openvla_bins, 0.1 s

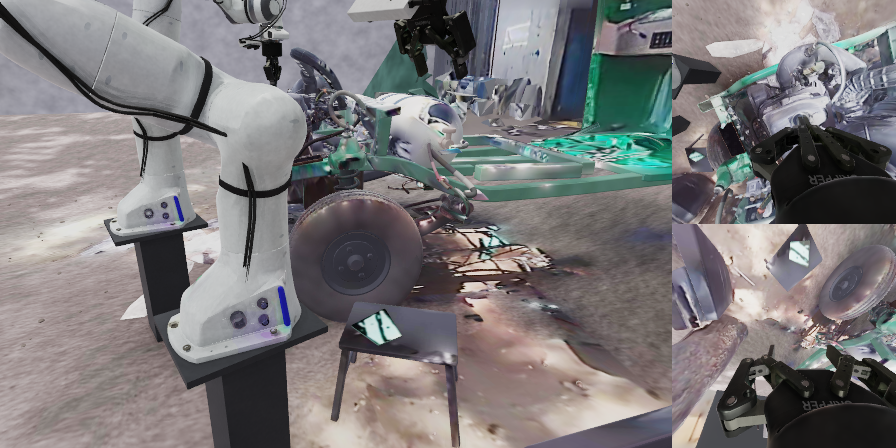R 187 -260 733, 39 72 58, -55 -32 77, 88. L -240 -521 1596, -1 94 34, 22 -33 92, 4. Camera 761, 0 -93 -35

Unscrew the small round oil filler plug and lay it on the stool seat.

128 128 128 128 128 128 254 128 128 128 128 128 128 0
